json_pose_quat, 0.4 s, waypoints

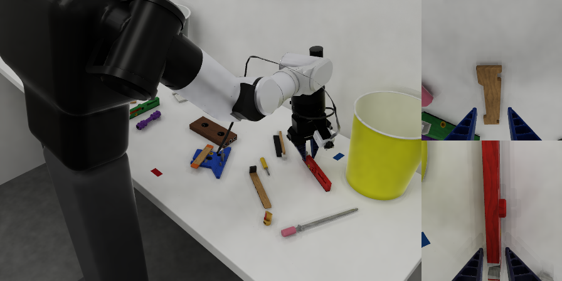R 479 -281 30, 4 -21 -98, -88 46 -14, 25. L 237 426 45, 28 -21 -94, 59 81 0, 35. Camera -364 -746 822, 54 56 -62, 72 -70 -1
{"right": {"position": [0.479, -0.281, 0.030], "rotation": [0.035, 0.510, -0.853, 0.101], "gripper": 0.025}, "left": {"position": [0.237, 0.426, 0.045], "rotation": [0.165, 0.304, 0.937, -0.056], "gripper": 0.035}}

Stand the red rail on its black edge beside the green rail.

{"right": {"position": [0.479, -0.281, 0.020], "rotation": [0.035, 0.512, -0.852, 0.101]}, "left": {"rotation": [0.165, 0.305, 0.936, -0.055], "gripper": 0.036}}
